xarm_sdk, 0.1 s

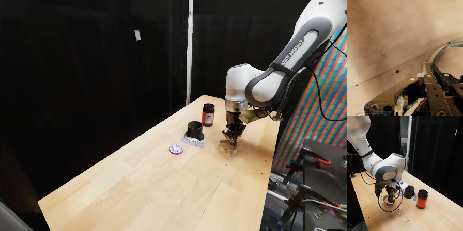R 472 79 29, -15 6 -99, 34 94 1, 4. Camera 343 647 469, 58 -66 -49, -75 -66 -1
arm.set_servo_cartesian([471.8, 78.6, 29.4, 179.5, -9.6, 160.4])
arm.set_gripper_position(43)

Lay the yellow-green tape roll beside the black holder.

arm.set_servo_cartesian([476.4, 76.6, 20.8, 179.8, -9.2, 159.9])
arm.set_gripper_position(0)
